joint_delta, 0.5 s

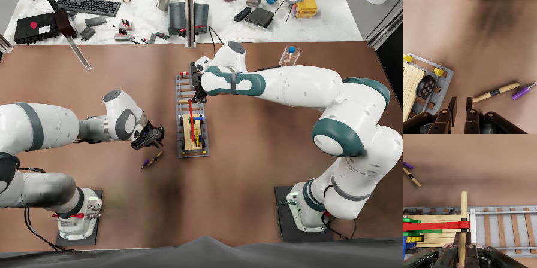R joints 58 18 -13 -113 37 142 -75, 435 -10 205, -2 42 -91, 100 5 0, 9. L joints -1 -7 -52 -153 -51 147 148, 243 164 121, -17 -33 -93, -43 87 -23, 17. Camera -154 -9 1117, 41 -2 -91, -3 -100 2

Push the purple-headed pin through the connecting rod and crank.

R500500500500500500500491 L527558489524724458516501
